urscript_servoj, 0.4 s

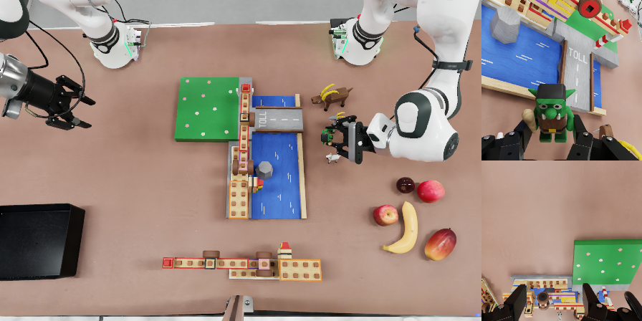R joints -2 -16 2 -131 33 113 78, 462 -404 333, -1 48 -88, -100 0 1, 68. L joints -28 18 22 -118 -43 103 94, 454 322 153, -41 -56 -72, -84 -7 53, 51. Camera 855 34 1047, -33 -1 -94, 0 100 -2
servoj([-0.0287, -0.2879, 0.0307, -2.2866, 0.5674, 1.9644, 1.3605]) # right
rq_move(62) # right
servoj([-0.4839, 0.3224, 0.3804, -2.0601, -0.7568, 1.7939, 1.6430]) # left
rq_move(111) # left

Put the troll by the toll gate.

servoj([-0.4637, 0.4314, 0.2998, -1.9509, -0.9025, 1.7813, 1.8372]) # left
rq_move(226) # left
